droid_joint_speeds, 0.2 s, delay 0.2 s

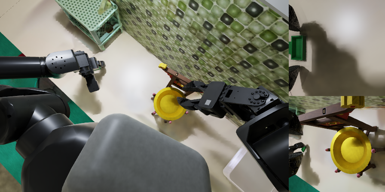R joints -123 -46 102 -129 99 -49 -32, 314 1 334, -10 50 -86, -98 -20 -1, 33. L joints 68 64 21 -131 -58 12 -61, 194 441 13, 13 22 -97, -86 51 0, 63. Camera 160 37 851, 11 10 -99, 67 -74 0

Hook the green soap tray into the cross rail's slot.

[0.00, 0.00, 0.00, 0.00, 0.00, 0.00, 0.00, 0.63, 0.00, 0.00, 0.00, 0.00, 0.01, 0.00, 0.00, 0.37]
